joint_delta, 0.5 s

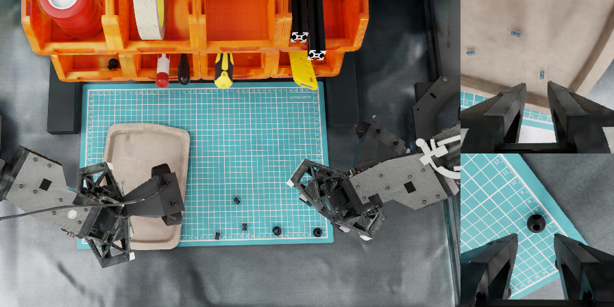R joints 24 5 37 0 49 152, -126 -189 41, 0 -1 -100, -62 -79 1, 28. L joints -25 10 29 2 54 -40, -135 162 43, 3 2 -100, -97 -24 -3, 15. Camera -176 -5 800, 18 -4 -98, -3 -100 3

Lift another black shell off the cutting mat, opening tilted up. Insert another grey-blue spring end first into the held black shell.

R500500500500500500499 L500505498484491520501
